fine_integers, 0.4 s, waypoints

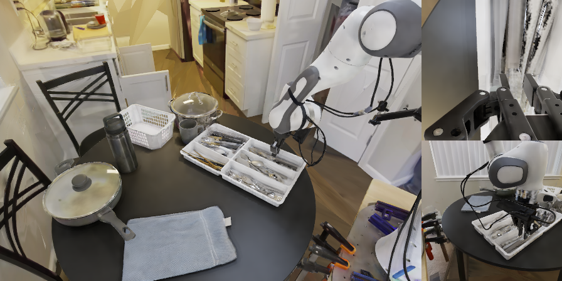R 507 -238 51, 6 1 -100, -8 100 0, 24. Camera 198 559 785, 51 -58 -63, -76 -65 -1
50716,-23774,5055,-1298,30764,38,2420

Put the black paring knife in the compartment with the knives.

66450,-20368,8684,-5296,30492,143,2448
